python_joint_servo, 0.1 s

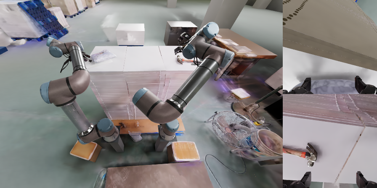R joints 40 -116 86 -86 -55 -48, 437 -347 186, 69 9 -72, -13 99 -1, 88. L joints 116 -73 64 -81 -139 90, 580 478 52, 33 -68 -65, 90 44 0, 88. Camera -340 -4 567, 66 -2 -75, -2 -100 1
right.servo_j([0.701, -2.029, 1.493, -1.502, -0.954, -0.844])
right.gripper.move(0.088)
left.servo_j([2.020, -1.276, 1.109, -1.419, -2.421, 1.564])
left.gripper.move(0.088)

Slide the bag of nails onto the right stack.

left.servo_j([1.985, -1.286, 1.131, -1.460, -2.418, 1.527])
